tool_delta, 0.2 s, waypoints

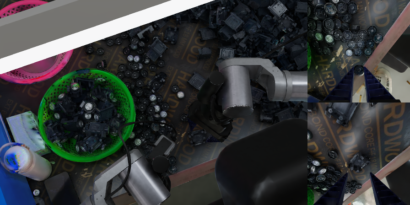R 130 1156 241, -14 98 -11, 80 5 -59, 50. L -21 1149 128, 6 98 18, 80 6 -59, 23. Camera 1211, 0 96 28, 100 0 0

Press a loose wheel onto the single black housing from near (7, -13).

R498498499500498554501 L491497502499481505481
